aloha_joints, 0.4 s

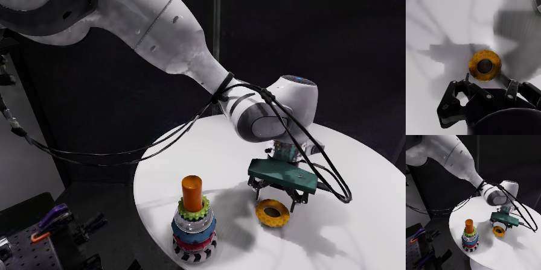R joints -12 48 -17 -88 16 133 -51, 628 -306 15, -3 -1 -100, -31 95 0, 88. Camera 190 -491 481, 60 64 -49, 72 -69 -2
[-0.207, 0.844, -0.290, -1.537, 0.274, 2.324, -0.892, 1.00]

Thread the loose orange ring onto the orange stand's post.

[-0.224, 0.841, -0.272, -1.566, 0.297, 2.370, -0.919, 1.00]
